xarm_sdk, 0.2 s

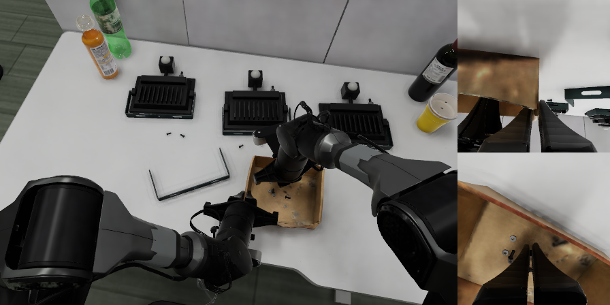R 306 -95 27, 2 0 -100, 48 -88 1, 2. L 240 -20 50, 73 -4 -68, -2 100 -8, 6. Camera 13 -28 705, 45 9 -89, 19 -98 0
right.set_servo_cartesian([305.7, -95.1, 26.5, 179.5, -1.1, 28.8])
right.set_gripper_position(17)
left.set_servo_cartesian([240.5, -19.7, 50.3, -173.1, 46.7, -174.1])
left.set_gripper_position(53)

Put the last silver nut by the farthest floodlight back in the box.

right.set_servo_cartesian([304.1, -98.7, 18.1, 179.5, -0.2, 28.3])
right.set_gripper_position(0)
left.set_servo_cartesian([240.5, -19.7, 50.3, -173.2, 46.8, -174.1])
left.set_gripper_position(28)
